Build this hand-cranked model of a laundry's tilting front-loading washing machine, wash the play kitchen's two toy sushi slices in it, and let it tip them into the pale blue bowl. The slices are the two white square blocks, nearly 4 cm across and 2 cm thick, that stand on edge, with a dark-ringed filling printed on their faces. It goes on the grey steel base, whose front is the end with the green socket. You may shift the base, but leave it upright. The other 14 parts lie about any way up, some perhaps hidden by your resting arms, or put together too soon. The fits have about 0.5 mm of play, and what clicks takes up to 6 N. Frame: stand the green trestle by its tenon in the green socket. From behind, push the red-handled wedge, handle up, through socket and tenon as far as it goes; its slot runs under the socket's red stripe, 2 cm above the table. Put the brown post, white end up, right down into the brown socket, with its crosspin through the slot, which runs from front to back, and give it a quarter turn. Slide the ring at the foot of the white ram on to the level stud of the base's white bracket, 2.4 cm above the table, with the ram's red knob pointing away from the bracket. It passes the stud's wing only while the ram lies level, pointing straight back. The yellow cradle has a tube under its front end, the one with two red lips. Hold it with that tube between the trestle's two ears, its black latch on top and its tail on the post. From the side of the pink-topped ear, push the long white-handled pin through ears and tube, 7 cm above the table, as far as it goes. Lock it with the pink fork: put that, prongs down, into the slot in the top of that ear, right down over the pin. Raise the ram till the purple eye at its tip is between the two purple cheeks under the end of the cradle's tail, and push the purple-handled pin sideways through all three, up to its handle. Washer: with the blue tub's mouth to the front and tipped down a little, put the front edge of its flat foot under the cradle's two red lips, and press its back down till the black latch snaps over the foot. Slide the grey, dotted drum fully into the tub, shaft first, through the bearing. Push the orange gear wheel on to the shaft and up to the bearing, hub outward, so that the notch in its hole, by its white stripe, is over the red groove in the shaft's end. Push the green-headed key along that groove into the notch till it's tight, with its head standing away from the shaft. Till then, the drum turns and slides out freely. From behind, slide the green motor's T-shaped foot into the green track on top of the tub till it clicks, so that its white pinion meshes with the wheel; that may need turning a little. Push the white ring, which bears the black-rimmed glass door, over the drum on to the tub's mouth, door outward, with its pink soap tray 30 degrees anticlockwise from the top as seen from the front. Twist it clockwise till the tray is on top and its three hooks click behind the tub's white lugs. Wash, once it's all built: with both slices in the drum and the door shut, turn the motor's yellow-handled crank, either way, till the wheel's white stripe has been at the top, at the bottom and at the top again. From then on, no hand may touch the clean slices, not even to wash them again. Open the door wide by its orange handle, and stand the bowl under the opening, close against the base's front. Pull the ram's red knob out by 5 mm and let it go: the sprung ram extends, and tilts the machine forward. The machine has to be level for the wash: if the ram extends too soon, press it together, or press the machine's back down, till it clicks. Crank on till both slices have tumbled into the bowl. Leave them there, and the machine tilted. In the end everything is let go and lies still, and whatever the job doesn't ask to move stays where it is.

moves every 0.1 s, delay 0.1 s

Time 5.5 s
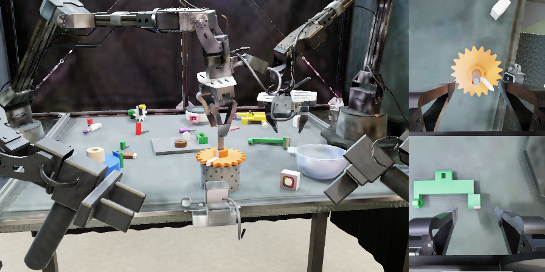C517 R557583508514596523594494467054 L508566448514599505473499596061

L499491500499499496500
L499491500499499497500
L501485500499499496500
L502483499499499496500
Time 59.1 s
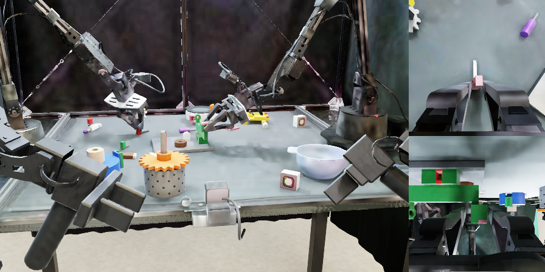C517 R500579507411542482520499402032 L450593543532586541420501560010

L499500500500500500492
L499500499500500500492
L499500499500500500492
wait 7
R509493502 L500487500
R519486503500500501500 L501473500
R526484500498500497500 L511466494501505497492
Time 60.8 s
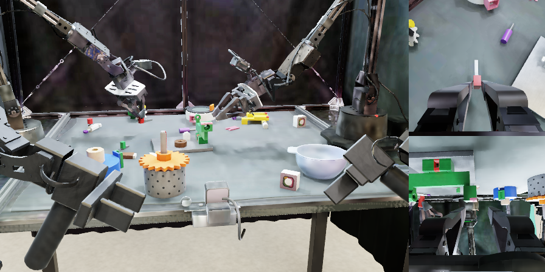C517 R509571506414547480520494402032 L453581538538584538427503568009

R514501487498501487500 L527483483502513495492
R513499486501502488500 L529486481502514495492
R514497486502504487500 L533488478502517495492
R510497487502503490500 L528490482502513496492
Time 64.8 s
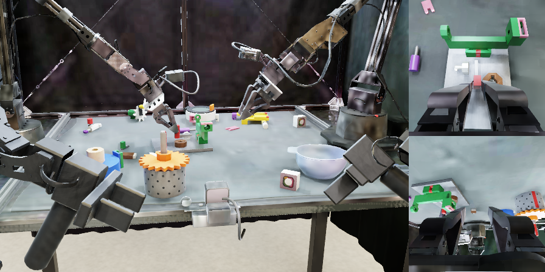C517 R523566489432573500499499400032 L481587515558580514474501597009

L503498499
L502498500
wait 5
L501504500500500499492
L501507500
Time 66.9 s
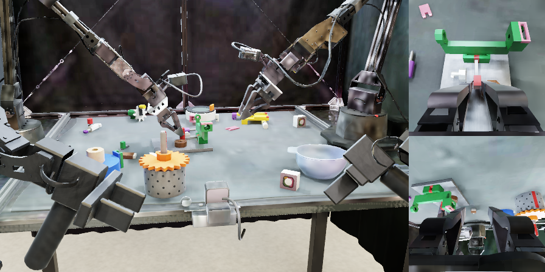C517 R523566489432573500499499400032 L484589515562577515474502597009

L496503499
L496503499
L496503499
L496503499
L496503499
L496503499
L496503499
L496502499
L497502499
L497502499
L497502499
L497502499
L497502499
L496503499
L498501499
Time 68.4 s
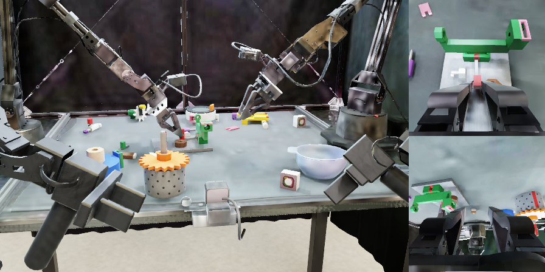C517 R523566489432573500499499400032 L484590515561578515474502597009

hold
hold
hold
hold
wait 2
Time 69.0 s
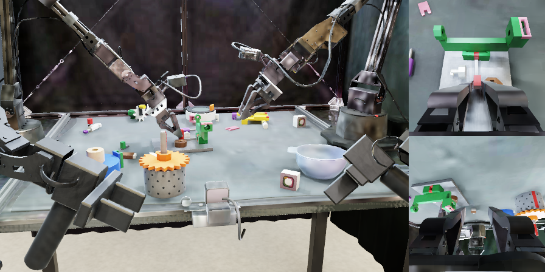C517 R523566489432573500499499400032 L484590515561578515474501597009

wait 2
L502500501
L505499501
L506500502
L508499502
L509498503
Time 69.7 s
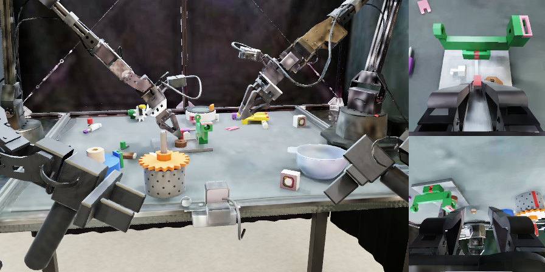C517 R523566489432573500499499400032 L484590515560578515474502597009

L510497503
L510498503
L510498503
L508498503
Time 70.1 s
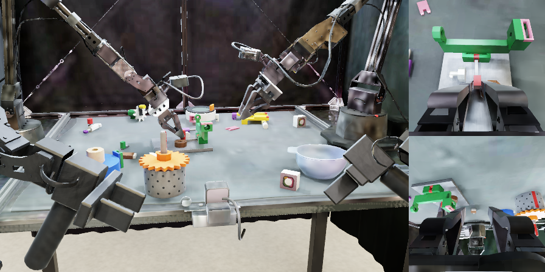C517 R523566489432573500499499400032 L485590515560578515474502596009

L506498502
L506497502
L505498502
L505498502
L505498502
L506497502
L506497502
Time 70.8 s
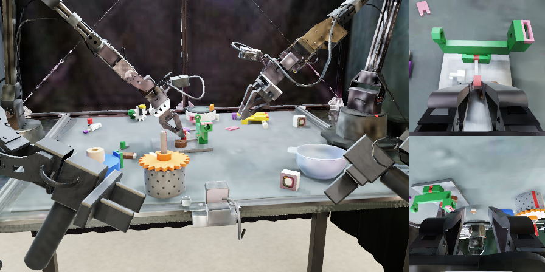C517 R523566489432573500499499400032 L485590515560578515474502596009

L504498502
L504499502
L504498502
L504498502
L503499501
L503499501
L503499501
L503499501
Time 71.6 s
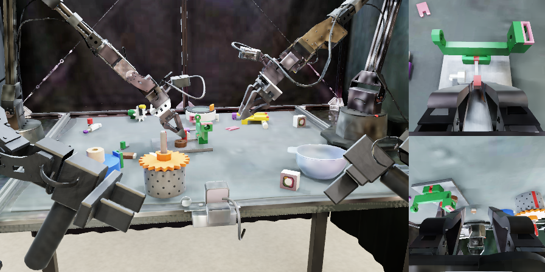C517 R523566489432573500499499400032 L486590515560578515474502597009

L504498501
L503498501
L502498501
L502499501
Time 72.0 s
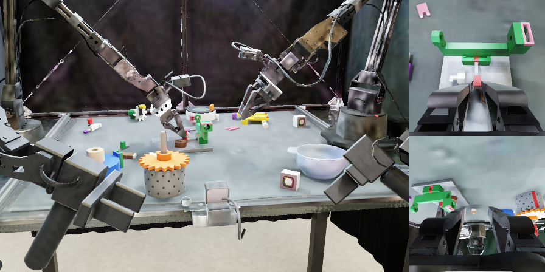C517 R523566489432573500499499400032 L486590516561578515474502597009

L502499501
L502499501
L501499501
L501499501
L501499501
L501499501
L501499501
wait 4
L505498501
L509497502500500502492
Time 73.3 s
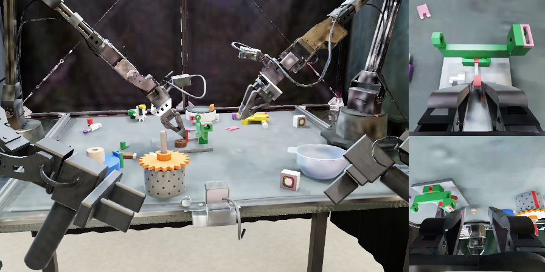C517 R523566489432573500499499400032 L487590516561578515474502597009

L509498502
L508499502499500503492
L508498502
L509498502499499503492
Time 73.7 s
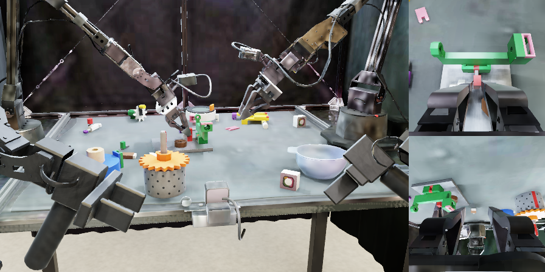C517 R523566489432573500499499400032 L490589517559579514475501597009

L505498501
L504498501
L505498501
L506498502
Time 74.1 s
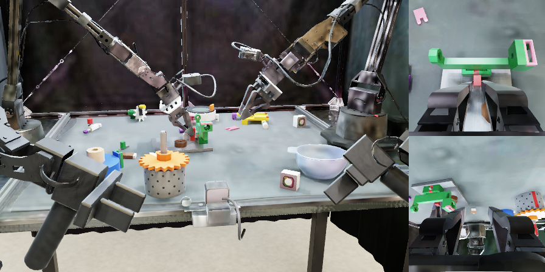C517 R523566489432573500499499400032 L492589517557581514475501597009

L506499501
L507499502
L507498502
L506499501
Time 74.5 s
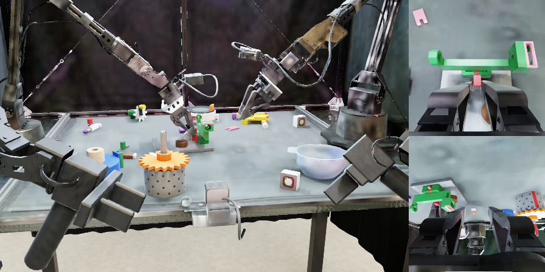C517 R523566489432573500499499400032 L493589517556581514474501597009

L504499500
L502499501
L502499501
L502499501
L503499500
L503499500
L503499500
L502499501
L502499501
L503499500
L503499500
L503499500
L502500501
L502499501
L502499500
L503499500
L503500500499500499514
L503500501500500499512
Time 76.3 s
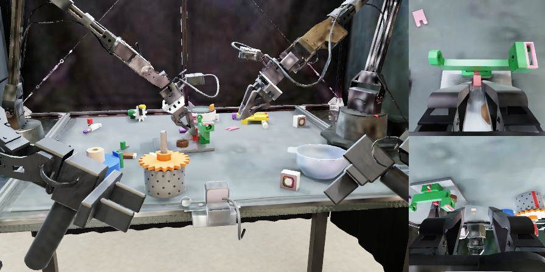C517 R523566489432573500499499400032 L493589517557581514474501597010

L502499500500500499508
hold
hold
hold
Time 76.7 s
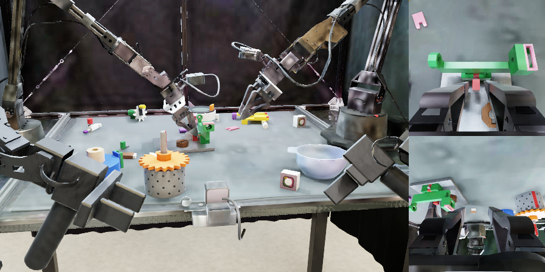C517 R523566489432573500499499400032 L494589517557581514475501597020

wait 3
R495497504498507498522 L492489498500499500527
R490495510497514495522 L485479497500499500527
R487495513497517494512 L474475500502502503516
R487496515497517494500 L465477504504504507500
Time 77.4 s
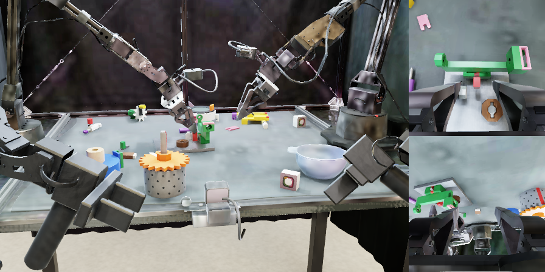C517 R521565491435576506487496401053 L491584517557581514475500597046

R490497513498513495500 L468483506504503507500
R490496514497513495500 L465490512506503510500
R489495514497514495500 L462493516508505512500
R491497513498512496500 L467496514507505511500
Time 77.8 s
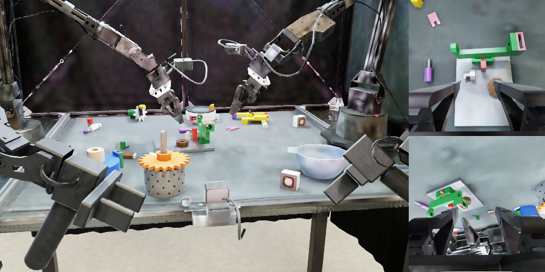C517 R518564494441580512473494404053 L482579519551585517479493598046

R491497513498512495500 L466497516506504511500
R490497514496514494500 L462497516507505514500
R492498512497512495500 L468499514505504511500
R490497513497513496500 L466499514505504513500
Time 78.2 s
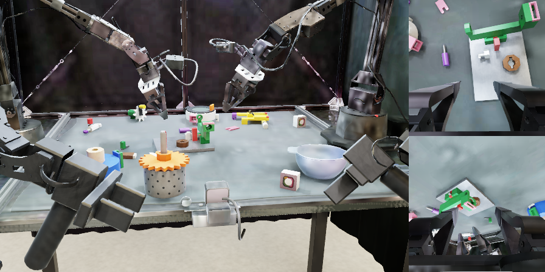C517 R516563498448584518458493409053 L471576524540589521487483598046

R489498514496515495500 L461500516506504516500
R491498512496512496500 L469500513505503512500
R491499513496513495500 L468501514504503513500
R490498514495515495500 L464501515505504516500
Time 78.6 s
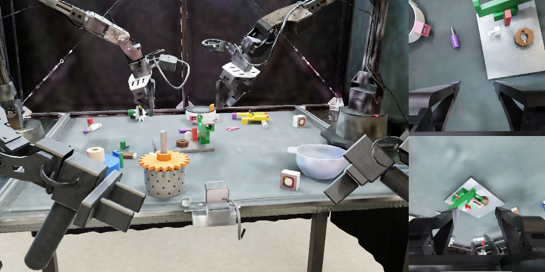C517 R513563501456587521445493416053 L461575529528593525495476597046

R488499516494518494500 L459504518504503520500
R487500518493519493500 L460505519504503521500
R487502517493518493500 L461504518503503521500
R487503518492518493500 L463505518502503521500
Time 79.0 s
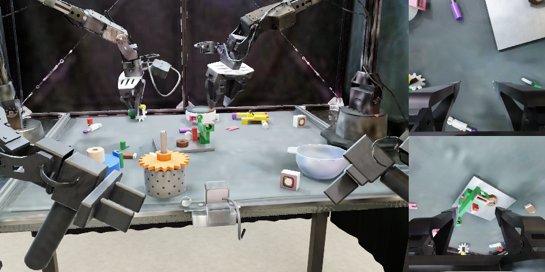C517 R509564505468592523430493429053 L448576534509596528506471596046

R487503517492518493500 L465505517500502521500
R487503517492519493500 L466505517500501521500
R488504517491518493500 L467505516499501521500
R488505517491517494500 L468506515498501521500
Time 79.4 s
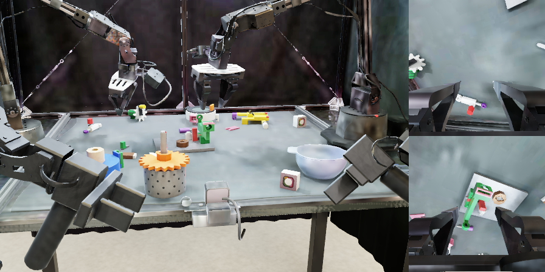C517 R505566510482596519416495446053 L436577539486595529516474595046

R486505518490517494500 L468506514497500521500
R487506518490517493500 L469506514497499521500
R489505516491515495500 L471505514496499521500
R491504513492512496500 L472505512495499520500
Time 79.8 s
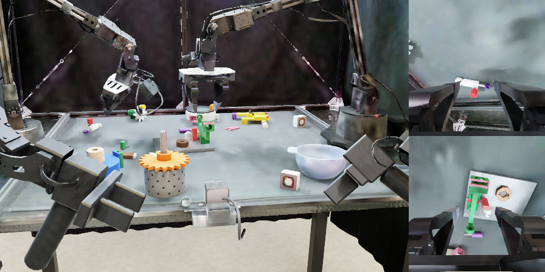C517 R501569515493599511407498464053 L426579543464590526522482596046

R492503511494510497500 L475505511495499518500
R493502510494509497500 L477504510496499516500
R494503508495507498500 L479503509496499514500
R495504508496506499500 L482503508496499513500
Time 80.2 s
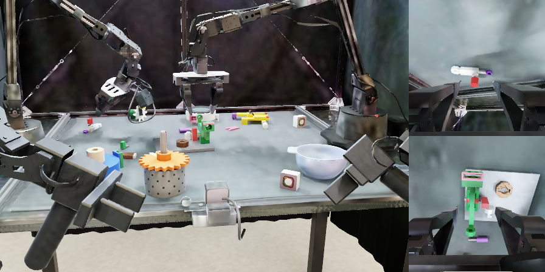C517 R498572517499600504403500474053 L418580547447583520525492597046

R496505507498505500500 L485502506497498511500
R497505506498504500500 L486502505498499509500
R498505505498503500500 L489501503498499507500
R499505505 L491501503498499505500
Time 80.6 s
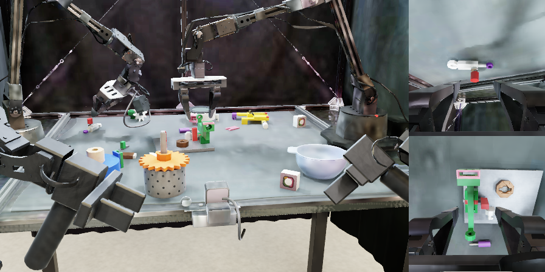C517 R497576518502600501402502478053 L414581548439577517524497597046

R501505505 L493500502499499505500
R501503504 L494500502499500504500
R503504504 L495500501
R503506504 L496499500
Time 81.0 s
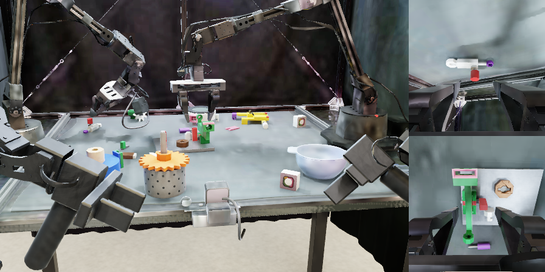C517 R497578518501600500402501479053 L413581549436575516524499597046

R503506504 L495499501
R503504504 L495499501
R503501504 L496499501
R502499504 L496499501
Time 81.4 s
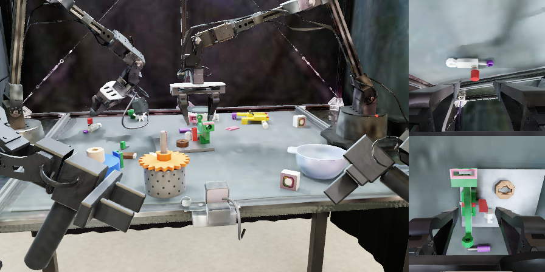C517 R497580518501600500402501479053 L413581549436575516524499597046

R502499504 L496500500
R502498504 L496500500
R501497504 L496499500
R501497504 L496500500
R501497503 L496499500
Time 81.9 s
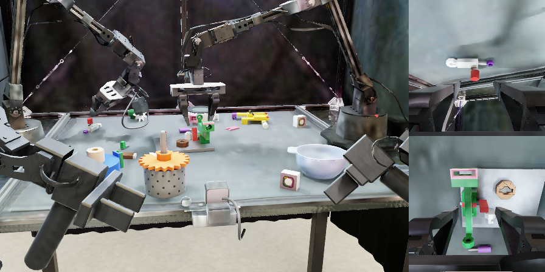C517 R497580519501600500402501479053 L413581549436575516524499597046

R500497503 L496500500
R500497503 L496500500
R501497503 L496500500
R500497503 L496500500
R500497503 L496500500
R500497502 L496499500
R500497503 L497499500
R500497503 L497500500
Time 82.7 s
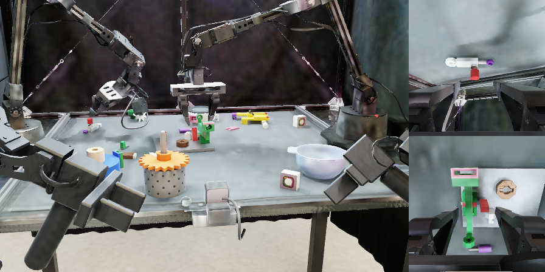C517 R497580519502600500402501479053 L413581549436575516524500597046

R500497502
R500497502
R500497501
R500497501
R500497501
R500497501
R500497501
R500497501
R501498501
R500497501
R500497501
R500497501
R500497501
R500497501
R500497501
R500497501
R500497501
R500498501
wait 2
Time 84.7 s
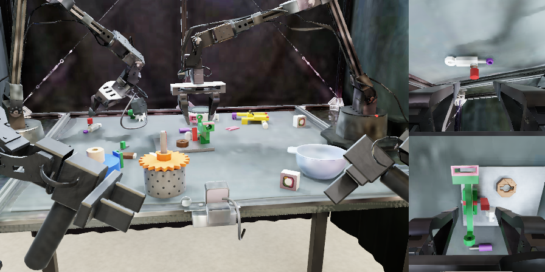C517 R497580519501600500402501480053 L412581549435574516524500597046

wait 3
R501507500
R502512498
R502513498
R502514499
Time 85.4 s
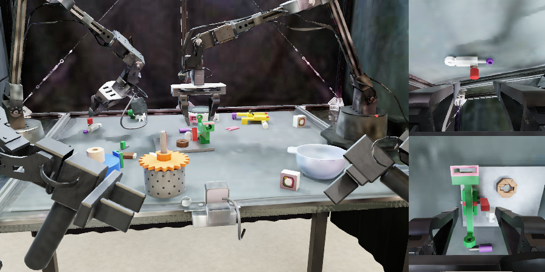C517 R497581519500600500402500480053 L412581549435574516524500597046

R501514499
R501513498
R501513499
R502514498
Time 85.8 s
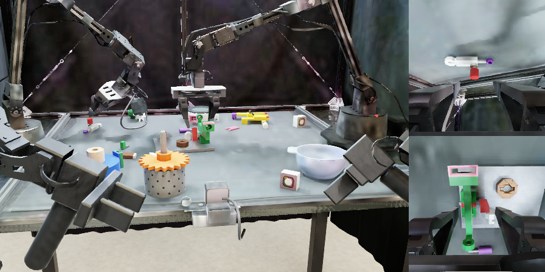C517 R497582519499600500402499480053 L412581549435574516524500597046

R502514499
R503515499
R502514499
R502513499
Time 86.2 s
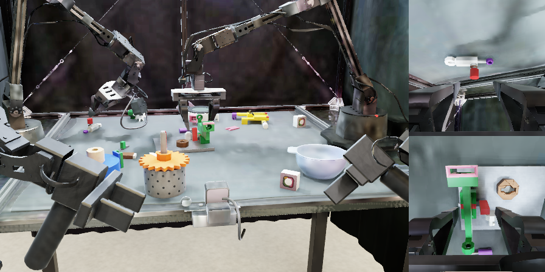C517 R497584519499600500402499480053 L412581549435574516524500597046

R502511499
R501508499
R501508499
R501508499
R501508499
R501507498
R501507498
R501507499
R501507498
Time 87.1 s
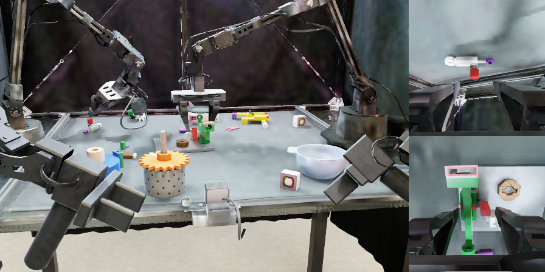C517 R497585519500600500402500480053 L412581549435574516524500597046

R500505499
R500503499
hold
hold
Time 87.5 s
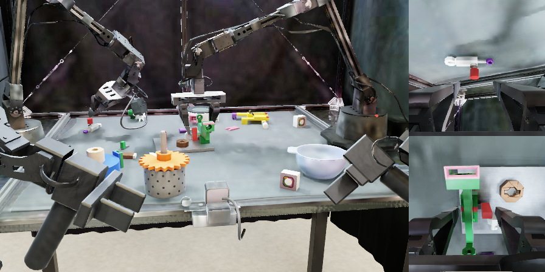C517 R497587519501600500402501480053 L412581549435574516524500597046

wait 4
R499499500500500501460
R499500500500500501460
R499500500500500501460
R500500500500500500467
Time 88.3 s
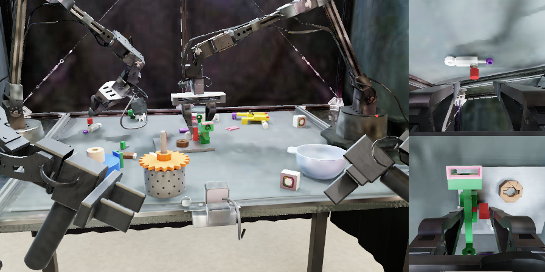C517 R497587519501600500402501480034 L412581549435574516524500597046

R500500500500500500467
R500500500500500500467
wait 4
R500500500500500500528
R500500500500500500528
R500500500500500500524
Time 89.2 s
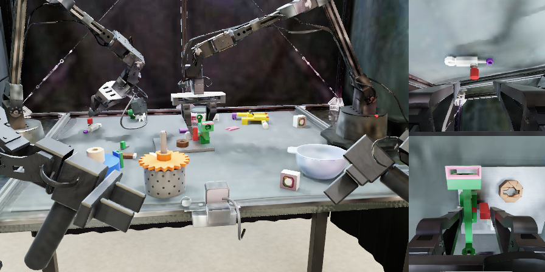C517 R497587519501600500402501480046 L412581549435574516524500597046

R500500500500500500505
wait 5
R505501501
R510503502
R510508501500499499500
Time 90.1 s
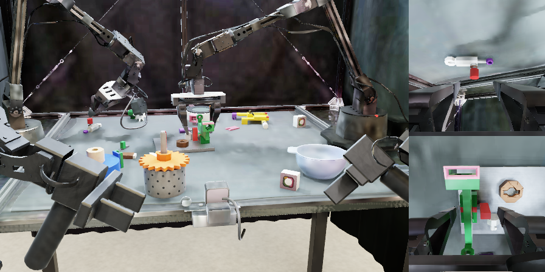C517 R498588519501600500402501480060 L412581549435574516524500597046

R507509501
R505507501
R505506502
R504505502
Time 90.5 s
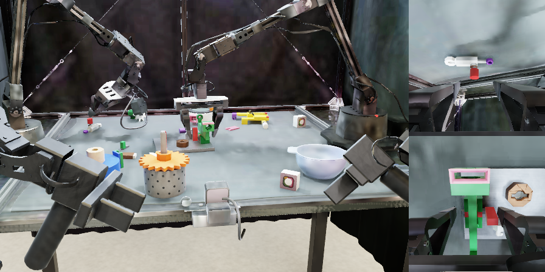C517 R499590519501600500402501480060 L412581549435574516524500597046

R504501502
R506498502500499501500
R507498503
R507496503
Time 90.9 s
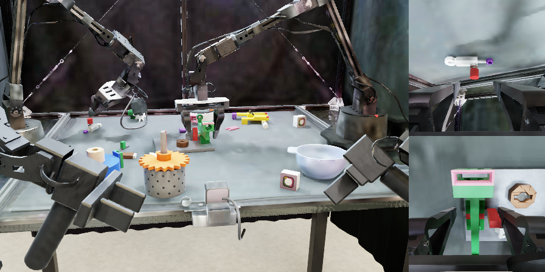C517 R500591519501600500402501480060 L412581549435574516524500597046

R506496503
R507496504
R506496503
R505497504
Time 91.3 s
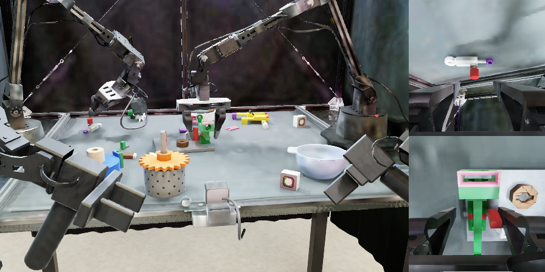C517 R500591519499600500402499480061 L412581549435574516524500597046

R505497504
R505497503
R505497504
R505497504
R505497504
R505497504
R505497504
R505497504
R504497504
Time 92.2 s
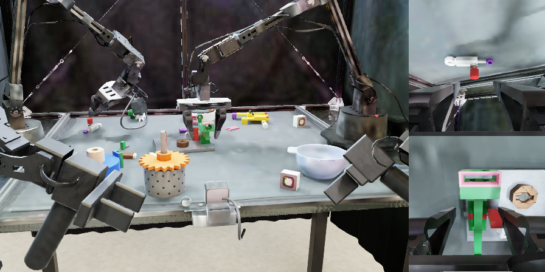C517 R501591519499600500402499479061 L412581549435574516524500597046

R503498503
R502499503
R501499503
R501499503
R501499503
R501499503
R501499503
R502499503
R501500503
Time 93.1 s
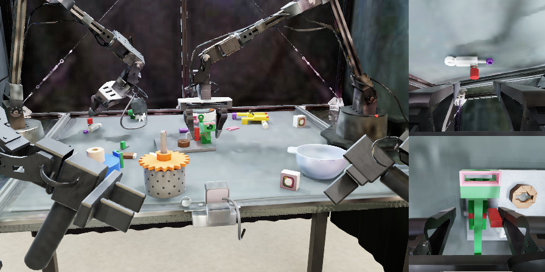C517 R501590520499600500402499479061 L412581549435574516524500597046

R501500502
R501500502
R500499502
R500500502
R500500502
R500499502
R501500502
R500500502
R498488501501501500493 L497504500
R496477500501501500493 L494508501500501500500
R494464499501500501494 L492509501
R491458497501498502500 L492509501
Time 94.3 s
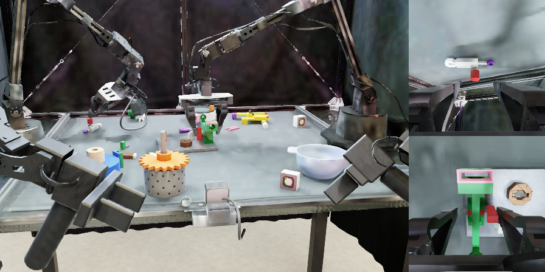C517 R502586520501600500402501479056 L411582549436575517525500597046

R490459496501498503500 L493508501499501501500
R484468490502492508500 L492508501
R478477486504486512500 L491509501
R474486481506483513500 L490510501
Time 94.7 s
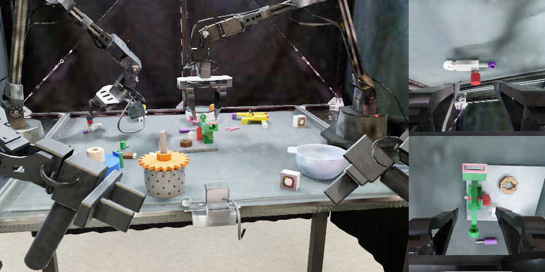C517 R501575521499600502403499475054 L410585550436575517526500597046

R473493477506482513500 L490510501
R473498476506481513500 L491508501
R473499477506481513500 L492507501
R475503477507481512500 L494506500
